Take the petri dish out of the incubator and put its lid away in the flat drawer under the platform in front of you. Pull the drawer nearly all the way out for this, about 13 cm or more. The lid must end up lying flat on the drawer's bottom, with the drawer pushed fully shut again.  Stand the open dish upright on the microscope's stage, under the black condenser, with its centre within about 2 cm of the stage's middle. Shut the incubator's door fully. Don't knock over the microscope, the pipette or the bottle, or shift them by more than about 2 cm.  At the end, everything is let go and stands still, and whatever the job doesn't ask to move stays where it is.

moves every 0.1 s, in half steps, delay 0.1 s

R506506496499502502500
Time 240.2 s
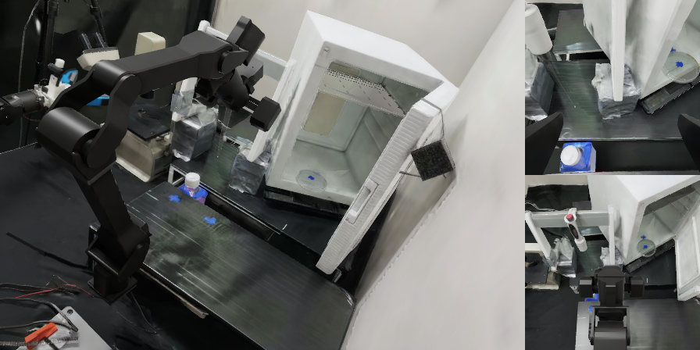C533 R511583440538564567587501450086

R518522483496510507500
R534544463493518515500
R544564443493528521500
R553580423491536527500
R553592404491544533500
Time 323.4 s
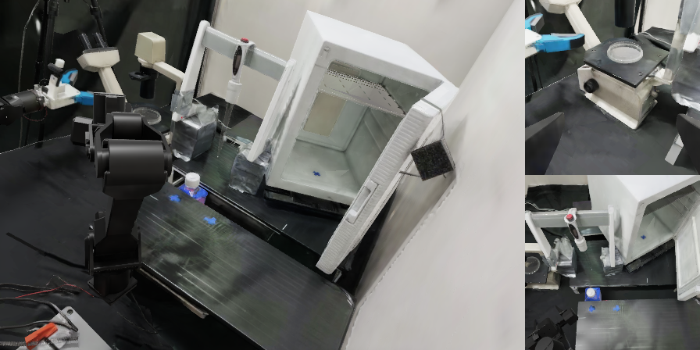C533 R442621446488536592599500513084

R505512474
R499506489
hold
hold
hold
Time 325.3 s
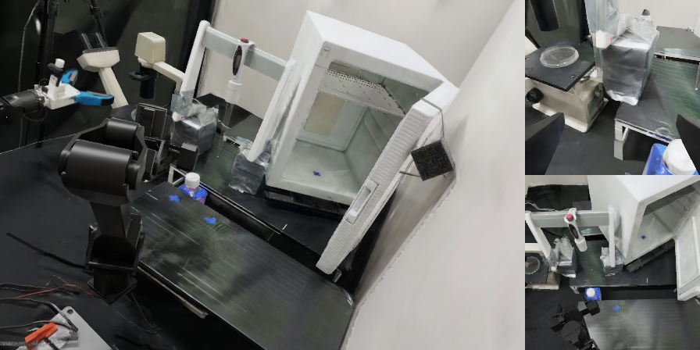C533 R474620451513535593599502485084

R628492495504532501500
R636490485504534499500
R640488473504534499500
R642490459503536499500
R641492444503536499500
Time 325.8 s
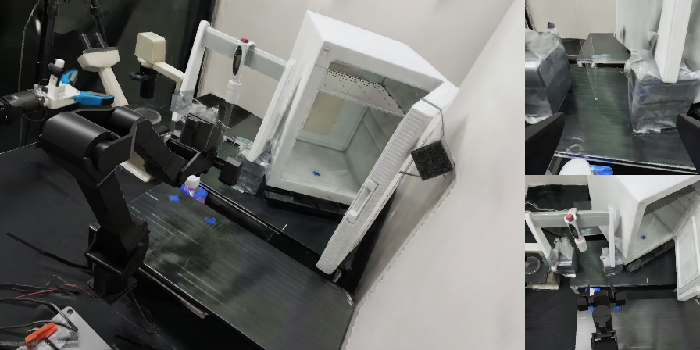C533 R509618446541532586590503456084

R639492433504536499500
R634490421503536497500
R625490409503534497500
R616490400503534497500
R605492394503534497500
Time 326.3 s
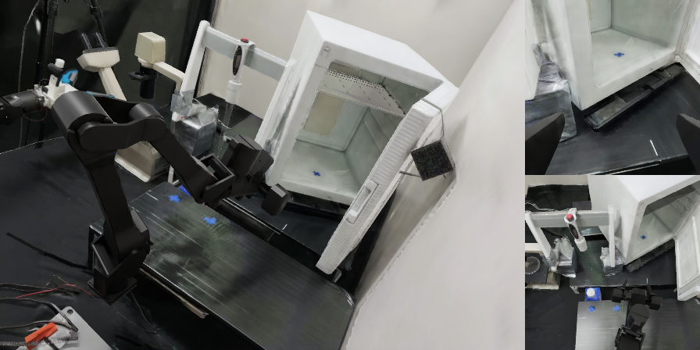C533 R542616425566529570572503431084

R594490390502532494500
R582492388501530496500
R569492390501528496500
R555494394501524496500
R544496401499522496500
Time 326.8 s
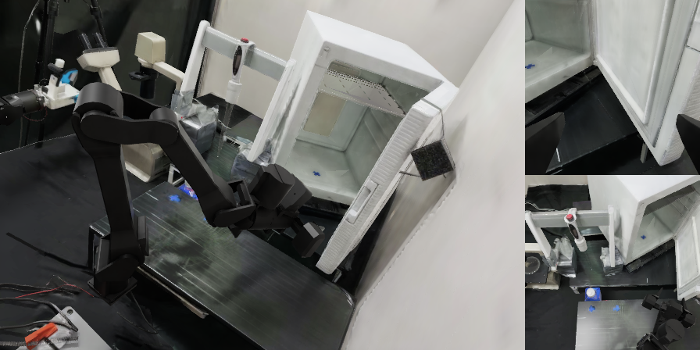C533 R561615398583525550551503414084

R534496410499520496500
R527496425501516498500
R519498437501514498500
R513498456501510498500
R506500475
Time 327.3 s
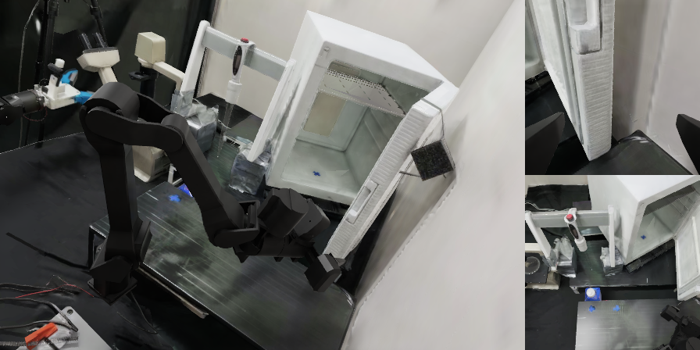C533 R568614380590523538539501408084

R503498491
hold
hold
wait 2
R504500512500498500500
R509500522500494500500
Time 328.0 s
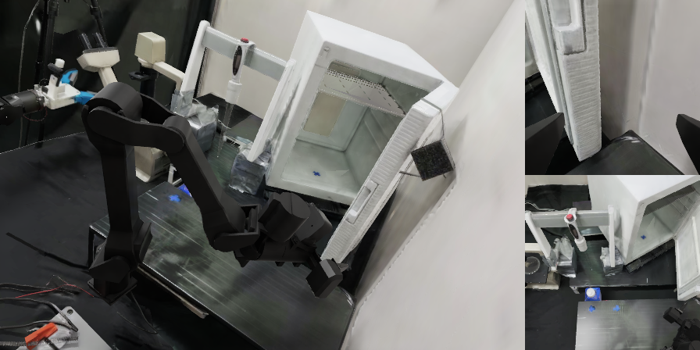C533 R568614379589523538539502408084

R514498528500492500500
R514498528500492500500
R514498528500492500500
R510500520
R510500520500494500500
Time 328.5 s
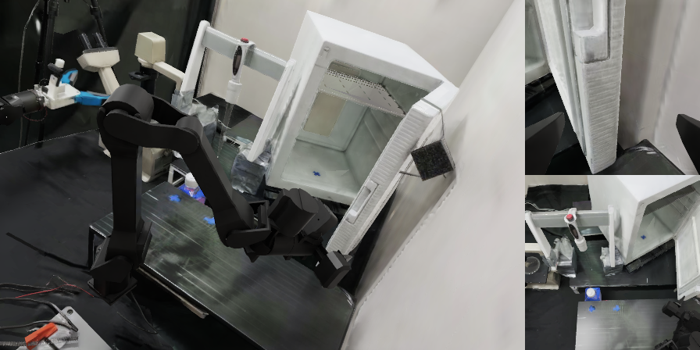C533 R572614386587523544545502411084

R513500525500494500500
R514500528500494500500
R514496528498494499500
R513498525500494500500
R512498521500494500500
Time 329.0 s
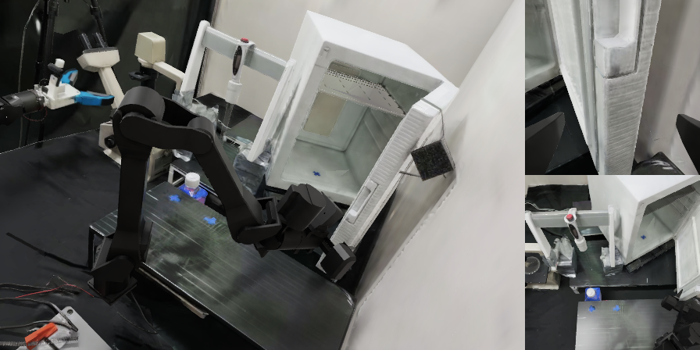C533 R575614392584523549550501413084

R511500523500494500500
R513498523500494500500
R512498527500494500500
R512500527501494498500
R512502527500494500500
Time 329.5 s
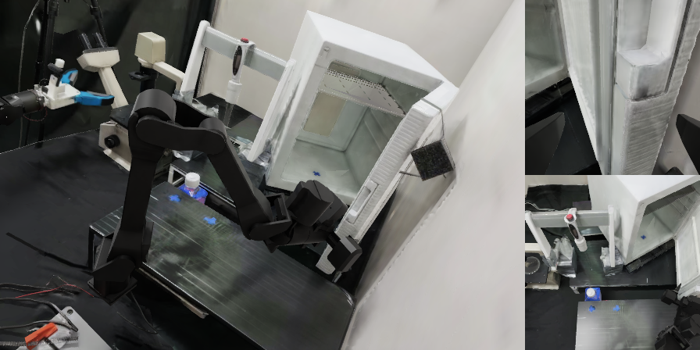C533 R577614399581523553554501416084

R512498521
R498498518500496500500
R484502518500494500500
R475502519500492500500
R475502519500494500500
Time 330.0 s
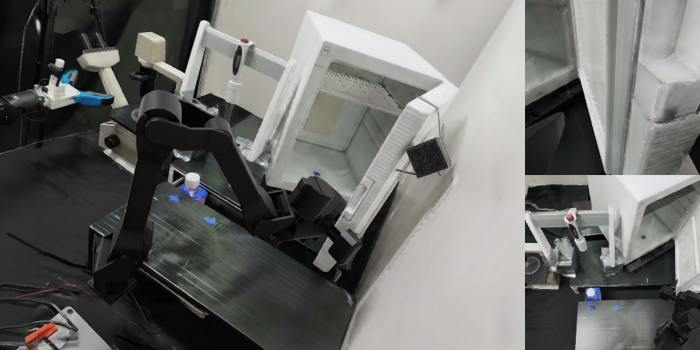C533 R576614403579524557558501419084

R477500520500494500500
R475500517
R475502517500494500500
R478500516
R479500518500494500500
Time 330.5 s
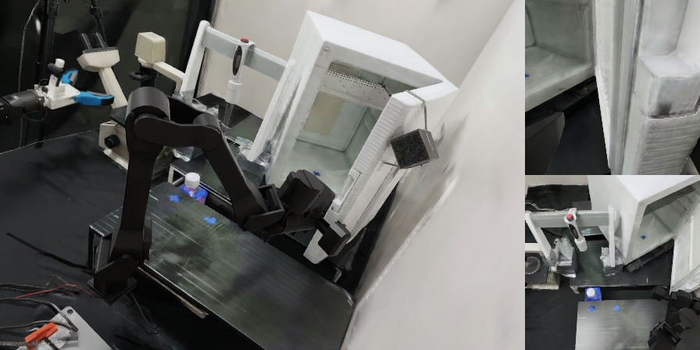C533 R570614408576523560562501421084

R476500521500492500500
R477500520500492500500
R476502521500494500500
R478500522500494500500
R478500520500494500500
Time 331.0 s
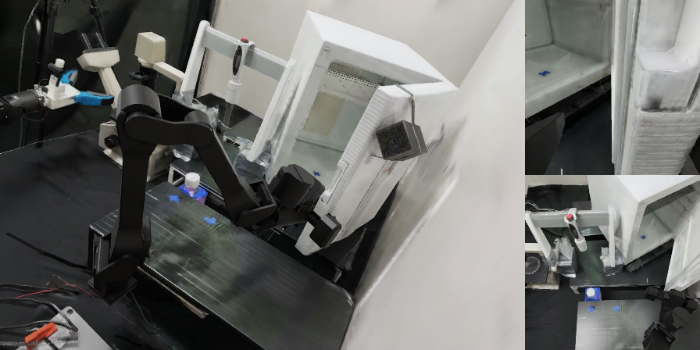C533 R565614413573523565566501425084

R477500520500492500500
R477500518500494500500
R481500519500494500500
R480500523502492501500
R482500523500492500500
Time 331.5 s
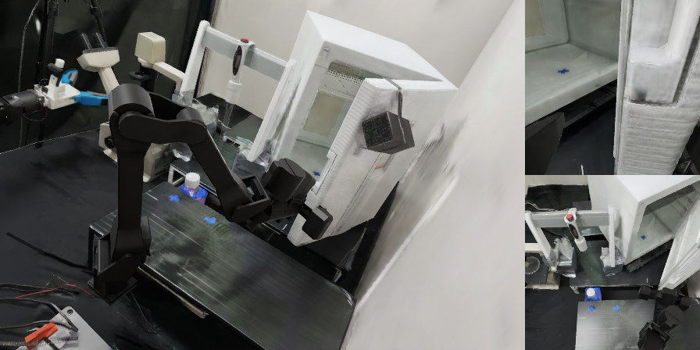C533 R559614418569523569571501429084

R479498525500492500500
R482498523500492500500
R480502523500492500500
R480500523500492500500
R482500521500492500500
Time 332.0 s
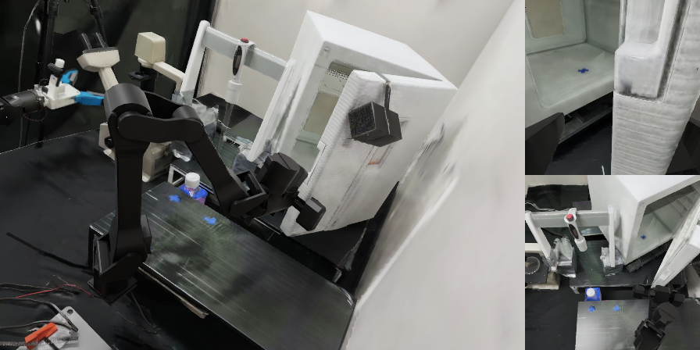C533 R555614424564523574575501434084

R484500522500492500500
R485498525500492500500
R484498528500492500500
R485498527500492500500
R485500527502492501500
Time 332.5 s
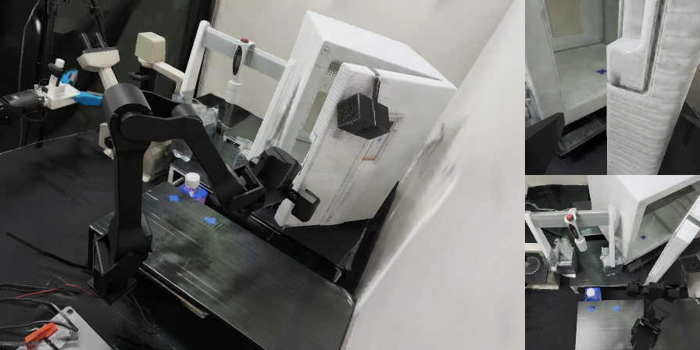C533 R550614430558524578580501440084

R485500525502492501500
R484500528500492500500
R487500525500492500500
R487500525500492500500
R489500526500494500500
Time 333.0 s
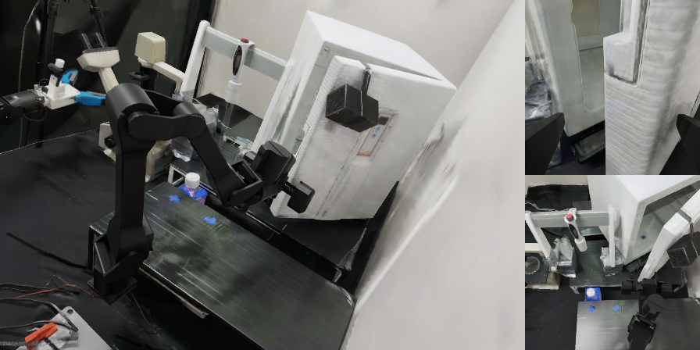C533 R547614437553523582584501445084

R490498530501492498500
R490500528500492500500
R490498528500492500500
R489498526500494500500
R492500523500494500500
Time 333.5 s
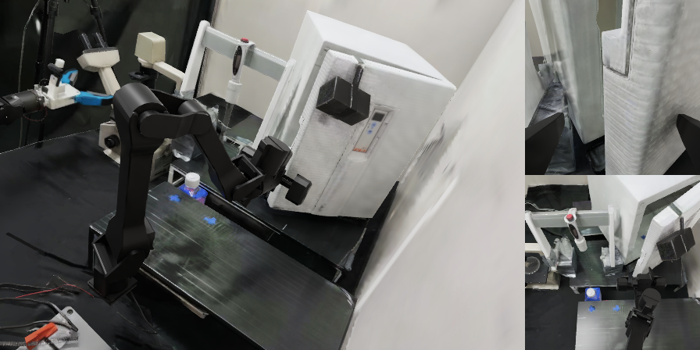C533 R544614444547523585587501451084

R494500519
R494498519500496500500
R496500511
R496498511501496498500
R496500513
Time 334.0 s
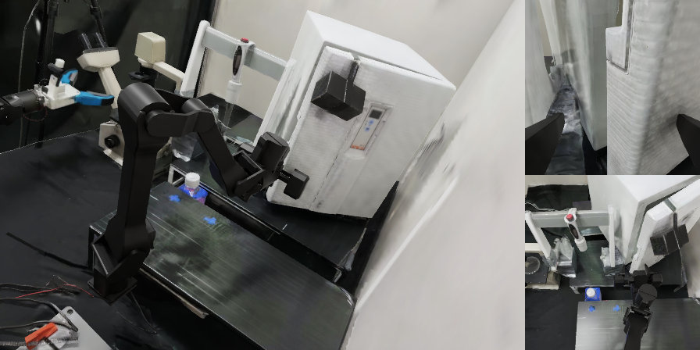C533 R543614447545524586589501454084

R497498514500496500500
R498500512
R499498510
R497502509500498500500
R497498508
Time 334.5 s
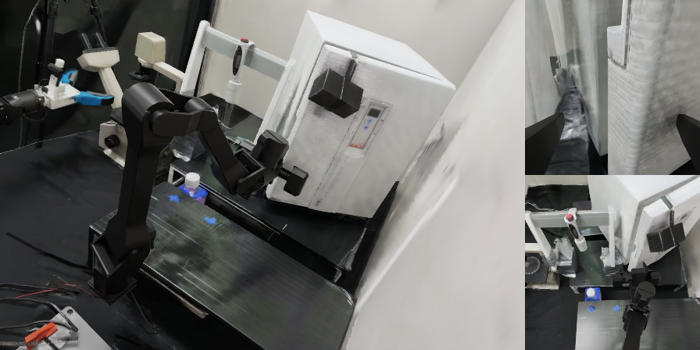C533 R542614450543524587590501456084

R497498508500498500500
R497500509
R499502510500496500500
R499498510
R499500508
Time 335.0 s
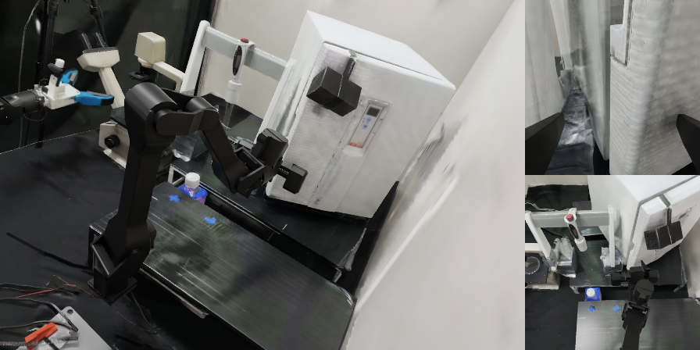C533 R542614453540523588591501458084

R497498509
R497500509500498500500
R499498508
R499498510
R497500509
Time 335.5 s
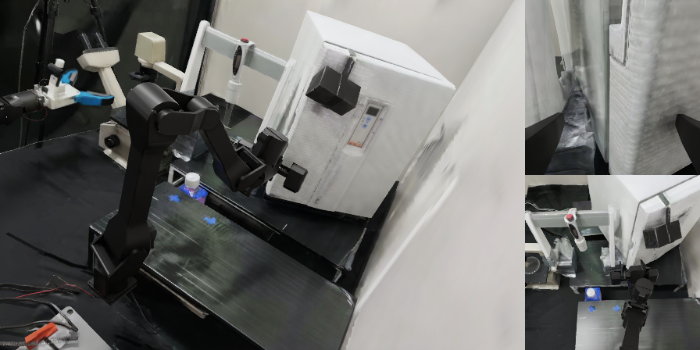C533 R542614453541524588590501457084

R500500500500500500500
R500500500
R500500494
R500500494
R499500496
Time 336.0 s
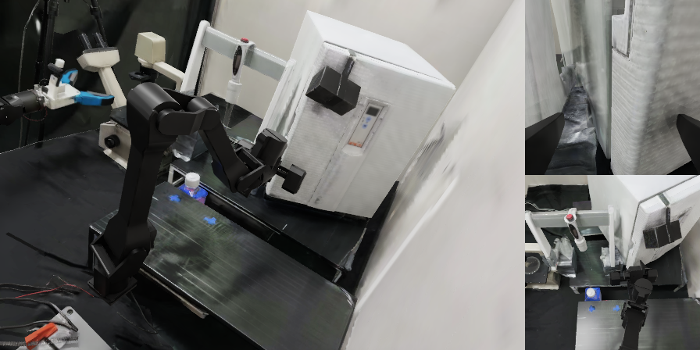C533 R541615453541525588591502458084

hold
hold
R498496493
R498484476497504501500
R493474453495508503500
R484468434492512504500
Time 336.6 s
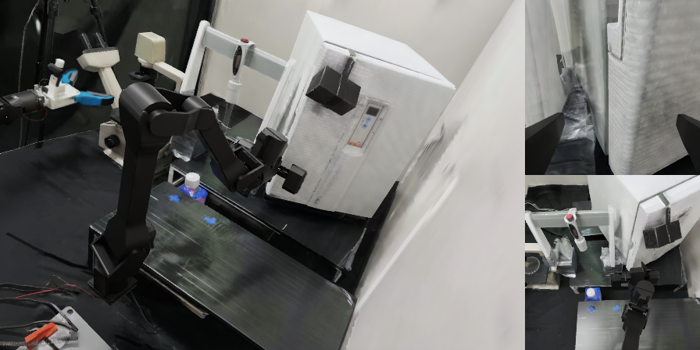C533 R540612448542526587590502456084

R478468421492516506500
R469474418492516506500
R464482418490516505500
R465492427492514506500
R471496442494512504500
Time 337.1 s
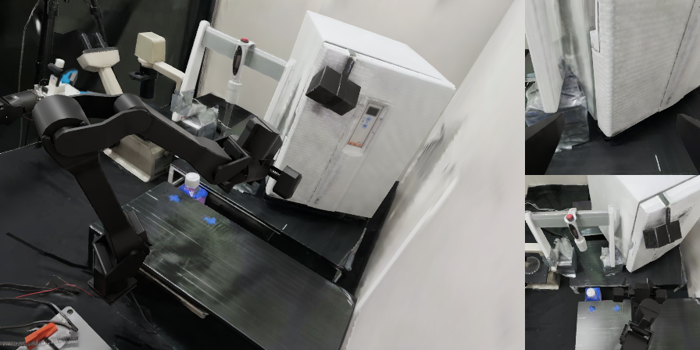C533 R533606429552535578583501444084

R483500463495508503500
R492500485
R497500497
hold
hold
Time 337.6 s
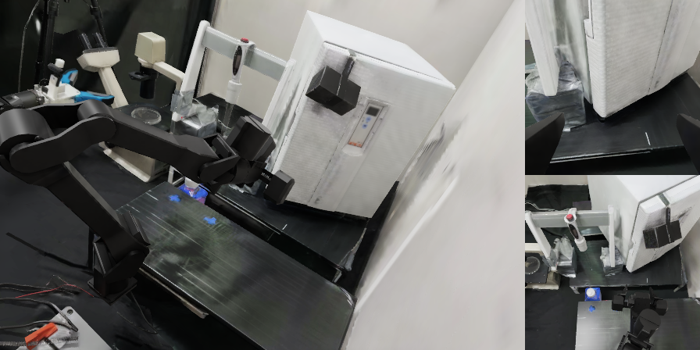C533 R531606424554537575581501441084

hold
hold
hold
hold
hold
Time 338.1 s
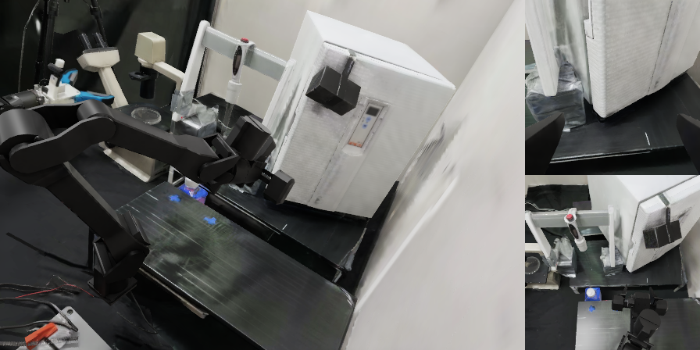C533 R531606424554537575581501441084

hold
hold
hold
hold
hold
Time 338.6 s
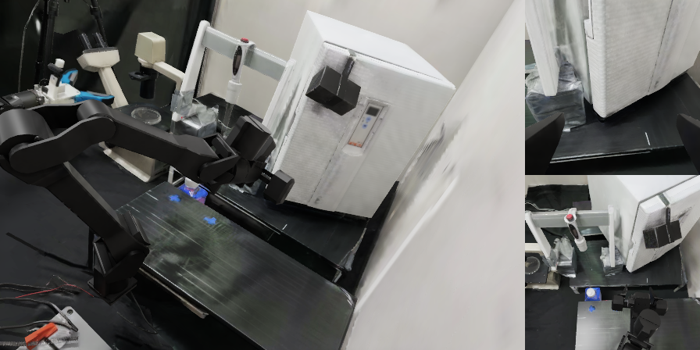C533 R531606424554537575581501441084

hold
hold
hold
hold
hold
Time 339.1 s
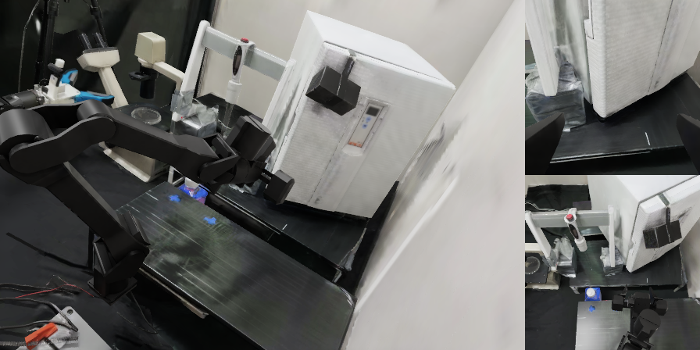C533 R531606424554537575581501441084

done
